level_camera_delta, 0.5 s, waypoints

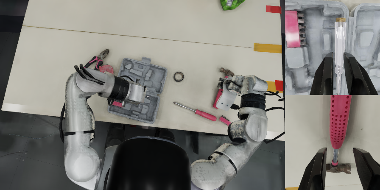R 337 717 188, 13 97 20, -92 5 38, 34. L -51 705 167, -16 96 24, 25 -20 95, 11. Camera 755, 1 98 21, 100 -1 0

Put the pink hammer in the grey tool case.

R502519497498501499501 L498506498499499500489
